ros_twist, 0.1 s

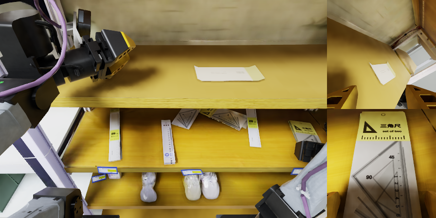R 226 -479 19, 77 -15 -62, -20 -98 -1, 85. L 247 89 350, 60 -80 -1, -50 -39 77, 45. Camera -155 6 526, 76 1 -65, 0 -100 -1

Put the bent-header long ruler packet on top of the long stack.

right_twist: {linear: {x: 0.004, y: 0.008, z: 0.076}, angular: {x: -0.06, y: -0.14, z: 0.06}}
right_gripper: {position: 0.085}
left_twist: {linear: {x: 0.000, y: 0.000, z: 0.000}, angular: {x: 0.00, y: 0.00, z: 0.00}}
left_gripper: {position: 0.045}
